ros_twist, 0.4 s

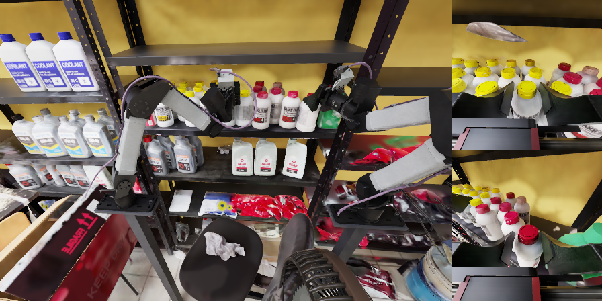R 364 -277 143, 86 49 12, 50 -87 -1, 61. L 404 71 154, 95 4 30, 4 -100 3, 60. Camera -416 -8 443, 80 9 -59, 9 -100 -3

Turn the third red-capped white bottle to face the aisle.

right_twist: {linear: {x: 0.000, y: 0.000, z: 0.002}, angular: {x: 0.00, y: -0.01, z: 0.00}}
right_gripper: {position: 0.028}
left_twist: {linear: {x: 0.002, y: -0.001, z: 0.000}, angular: {x: 0.00, y: 0.00, z: 0.00}}
left_gripper: {position: 0.028}
